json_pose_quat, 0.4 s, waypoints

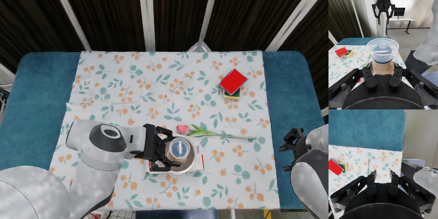R 341 -356 237, 0 0 -100, -100 -8 0, 44. L 348 -45 170, 0 -86 -50, -100 0 0, 61. Camera 224 -1 843, 37 2 -93, 7 -100 1
{"right": {"position": [0.341, -0.356, 0.237], "rotation": [0.000, 0.735, -0.678, 0.001], "gripper": 0.044}, "left": {"position": [0.348, -0.045, 0.170], "rotation": [0.353, 0.614, -0.612, 0.353], "gripper": 0.061}}

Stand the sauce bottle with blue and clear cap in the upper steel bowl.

{"left": {"position": [0.350, -0.046, 0.165], "rotation": [0.356, 0.611, -0.612, 0.355], "gripper": 0.021}}
